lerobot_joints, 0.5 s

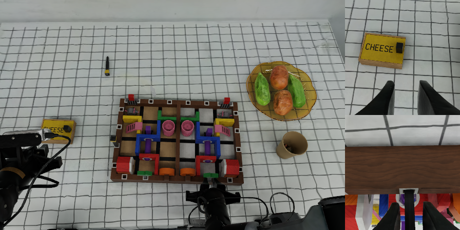R joints 93 84 -26 -58 58 -41, 146 -131 73, 70 -4 -71, 7 100 0, 18. L joints 4 40 -42 -3 53 1, 207 300 235, 68 2 -73, 4 -100 1, 18. Camera 0 -2 866, 42 -3 -91, -4 -100 2
{"right_j1.pos": 93.4, "right_j2.pos": 84.1, "right_j3.pos": -25.9, "right_j4.pos": -57.8, "right_j5.pos": 57.7, "right_j6.pos": -41.0, "right_grip.pos": 18, "left_j1.pos": 4.0, "left_j2.pos": 39.6, "left_j3.pos": -41.8, "left_j4.pos": -2.9, "left_j5.pos": 52.8, "left_j6.pos": 1.4, "left_grip.pos": 18}

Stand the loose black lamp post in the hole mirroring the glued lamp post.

{"right_j1.pos": 97.6, "right_j2.pos": 68.7, "right_j3.pos": -31.2, "right_j4.pos": -44.9, "right_j5.pos": 65.7, "right_j6.pos": -55.7, "right_grip.pos": 18, "left_j1.pos": 1.1, "left_j2.pos": 58.6, "left_j3.pos": -53.5, "left_j4.pos": 0.2, "left_j5.pos": 47.0, "left_j6.pos": -3.3, "left_grip.pos": 29}
